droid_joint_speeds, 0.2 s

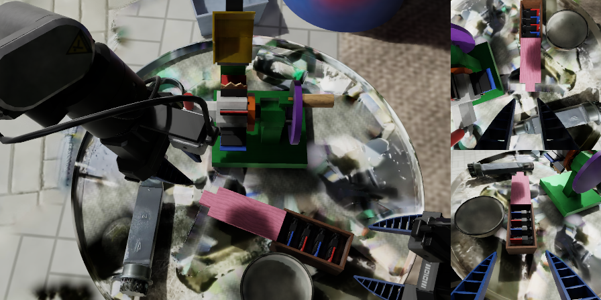R joints 2 -85 21 -125 67 -32 25, 288 -170 81, 26 72 -64, 94 -34 0, 74. L joints -82 64 -74 -87 -59 -68 -17, 390 96 137, -15 -50 -86, -95 30 -1, 31. Camera 126 34 797, 41 1 -91, 3 -100 0

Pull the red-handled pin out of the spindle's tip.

[0.01, 0.00, -0.01, 0.00, 0.00, 0.00, 0.00, 0.27, -0.02, 0.10, 0.08, -0.01, 0.11, -0.03, -0.02, 0.70]
